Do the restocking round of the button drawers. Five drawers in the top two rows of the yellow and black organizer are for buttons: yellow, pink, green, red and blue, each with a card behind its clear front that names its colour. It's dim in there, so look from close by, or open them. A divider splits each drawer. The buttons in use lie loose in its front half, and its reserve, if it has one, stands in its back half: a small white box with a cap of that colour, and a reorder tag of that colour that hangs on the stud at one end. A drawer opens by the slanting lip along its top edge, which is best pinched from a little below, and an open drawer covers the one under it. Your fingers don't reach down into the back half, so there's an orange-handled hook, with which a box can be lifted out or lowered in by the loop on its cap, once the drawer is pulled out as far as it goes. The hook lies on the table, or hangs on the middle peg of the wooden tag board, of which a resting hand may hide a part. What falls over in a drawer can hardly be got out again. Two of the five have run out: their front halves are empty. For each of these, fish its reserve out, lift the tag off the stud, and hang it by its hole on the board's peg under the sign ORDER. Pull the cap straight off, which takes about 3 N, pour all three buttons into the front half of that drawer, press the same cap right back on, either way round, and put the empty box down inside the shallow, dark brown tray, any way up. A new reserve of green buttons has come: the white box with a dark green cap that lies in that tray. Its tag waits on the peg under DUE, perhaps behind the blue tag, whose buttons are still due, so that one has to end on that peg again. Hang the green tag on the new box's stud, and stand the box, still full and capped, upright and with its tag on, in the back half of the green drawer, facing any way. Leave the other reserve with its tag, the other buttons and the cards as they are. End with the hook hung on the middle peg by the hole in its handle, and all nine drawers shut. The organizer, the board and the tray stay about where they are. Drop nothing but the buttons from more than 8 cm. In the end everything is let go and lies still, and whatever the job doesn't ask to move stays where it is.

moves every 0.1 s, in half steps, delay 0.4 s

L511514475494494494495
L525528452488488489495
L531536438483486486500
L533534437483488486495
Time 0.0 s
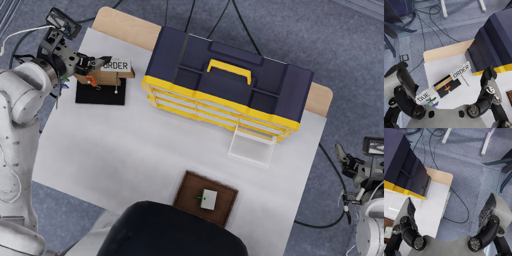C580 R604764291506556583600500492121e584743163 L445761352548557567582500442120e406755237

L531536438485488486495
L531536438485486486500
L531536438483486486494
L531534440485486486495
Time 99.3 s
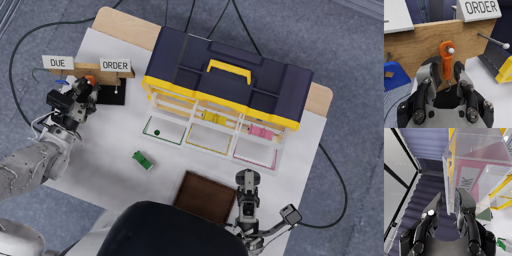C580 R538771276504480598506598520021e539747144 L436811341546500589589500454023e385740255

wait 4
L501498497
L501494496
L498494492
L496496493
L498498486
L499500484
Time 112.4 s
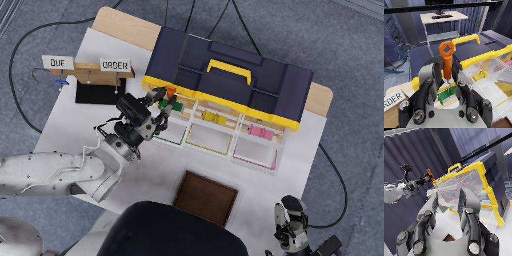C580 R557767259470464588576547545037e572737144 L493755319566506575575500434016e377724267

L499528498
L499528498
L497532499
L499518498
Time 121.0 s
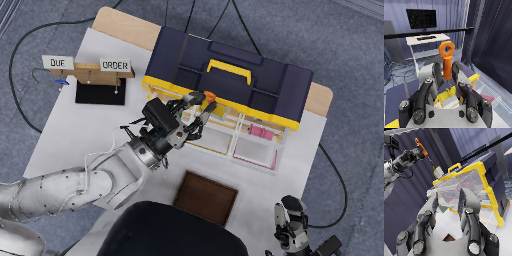C580 R557767259470464588576547545037e572737144 L515722308576490564564496423016e391746250

L439526486501510502490
L435530481501506502490
L462524487
L464526484499504504490
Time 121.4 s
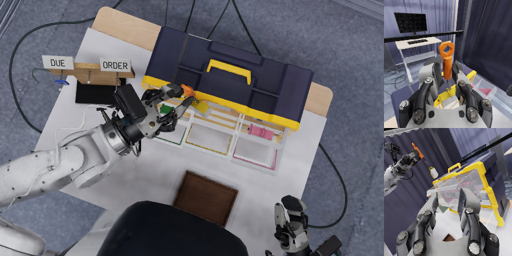C580 R557767259470464588576547545037e572737144 L504720311584486552552495415016e376733251

L448526476e467418508
L456532480
L458536480
L448536476499500503490
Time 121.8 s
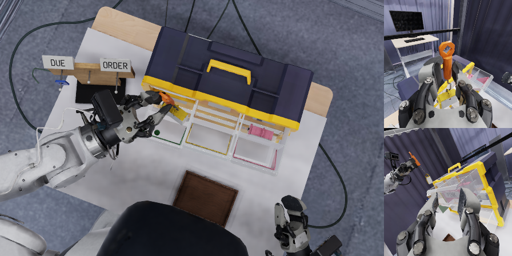C580 R557767259470464588576547545037e572737144 L492725307587486547547495412016e365717249

L455538478
L455542478497502505490e502434539
L448544476e509436548
L460542479498500507490
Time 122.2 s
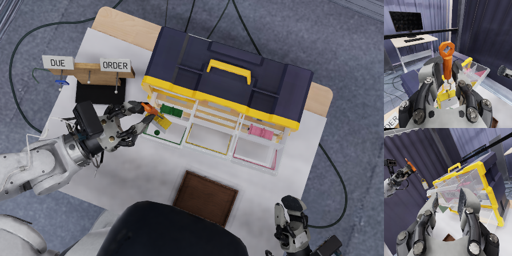C580 R557767259470464588576547545037e572737144 L483729303588486545545496411016e360704251

L460544481498500507490
L455548478
L464544484e497506490
L465546488499498503490
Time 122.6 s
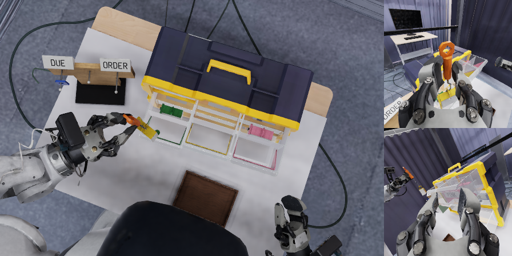C580 R557767259470464588576547545037e572737144 L475735299588486545545496411016e360692257

L460552487
L466544492499496503490
L468546493e497524476
L468556491501498502490
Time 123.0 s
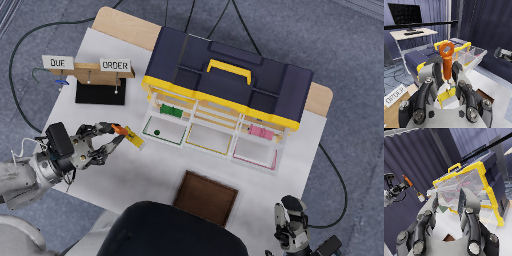C580 R557767259470464588576547545037e572737144 L466744294589489544544497410016e360690258

L474548498
L477548501501496502490
L475558500503496501490
L478552503
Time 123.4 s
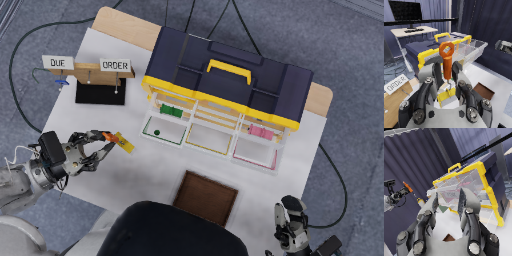C580 R557767259470464588576547545037e572737144 L461752292589490545545497411016e359695252

L483552505501496502490
L483562505501496502490e514548485
L485556505e513542489
L487556504503496501490
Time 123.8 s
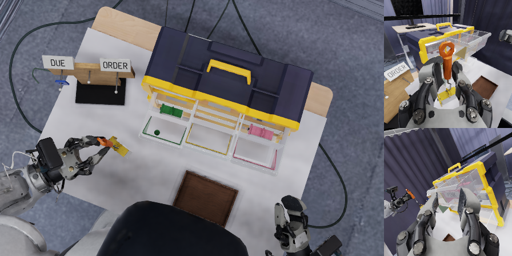C580 R557767259470464588576547545037e572737144 L455765291588491547547498412016e359705244

L483564505
L485558505501496502490
L485558507
L487562504501496502490
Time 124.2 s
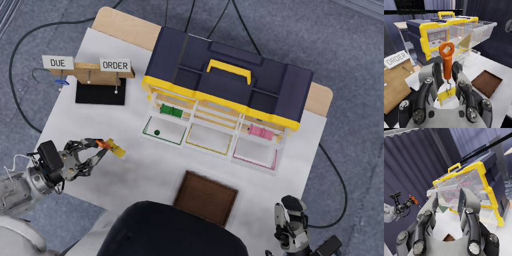C580 R557767259470464588576547545037e572737144 L452777291587492549549499413016e361714240

L487552506e521534506
L493542504e520530510
L495540506
L499536503
